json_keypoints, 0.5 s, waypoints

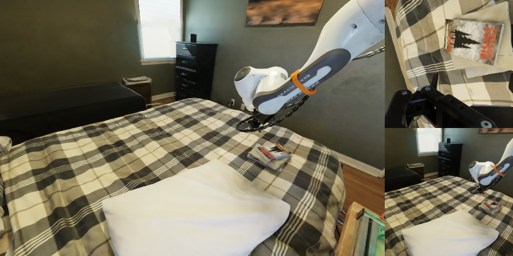R 524 -249 341, -21 -61 -77, 23 73 -64, 88. Camera 263 485 710, 64 -57 -52, -64 -77 5
{"arm": {"points": [549.2, -176.4, 432.5, 511.4, -288.8, 375.4, 536.3, -209.8, 305.8]}}

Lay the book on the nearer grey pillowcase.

{"arm": {"points": [551.4, -176.6, 431.9, 513.4, -289.0, 374.8, 538.3, -209.9, 305.3]}}
